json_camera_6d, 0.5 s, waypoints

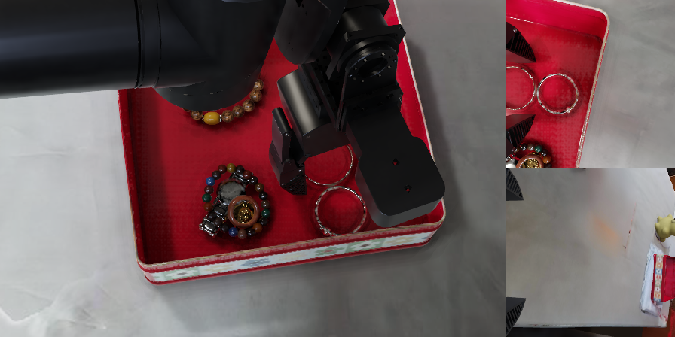R 451 -44 588, -28 -54 79, 93 -35 9, 94. L 72 1 739, 5 44 90, -94 32 -11, 58. Camera 718, 0 -32 -95
{"right": {"position": [0.451, -0.044, 0.588], "rotation": [-0.225, -0.764, -0.605, 0.933, -0.347, 0.091], "gripper": 0.094}, "left": {"position": [0.072, 0.001, 0.739], "rotation": [0.336, 0.838, -0.430, -0.941, 0.321, -0.109], "gripper": 0.058}}

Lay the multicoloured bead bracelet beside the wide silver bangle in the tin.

{"right": {"position": [0.451, -0.044, 0.588], "rotation": [-0.225, -0.764, -0.605, 0.933, -0.347, 0.091], "gripper": 0.094}, "left": {"position": [0.002, 0.000, 0.675], "rotation": [0.205, 0.928, -0.310, -0.979, 0.194, -0.066], "gripper": 0.076}}
